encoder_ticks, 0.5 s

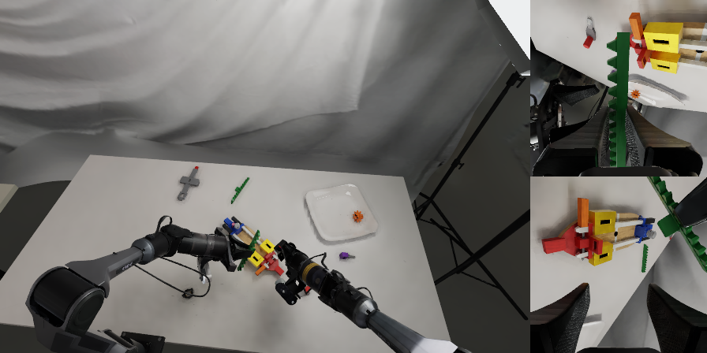R joints 38 76 -33 -41 0 -66, 275 -83 151, 60 48 -64, 32 59 75, 55. L joints -20 93 -44 -85 45 -85, 272 26 159, 18 -84 -52, 83 41 -37, 16. Camera -70 -37 919, 64 3 -77, 9 -100 3
2476,2917,1676,1587,2044,1301,55,1821,3107,1543,1085,2556,1075,16

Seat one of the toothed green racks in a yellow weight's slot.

2394,2933,1762,1533,1926,1571,56,1765,3150,1449,1294,2612,1017,0
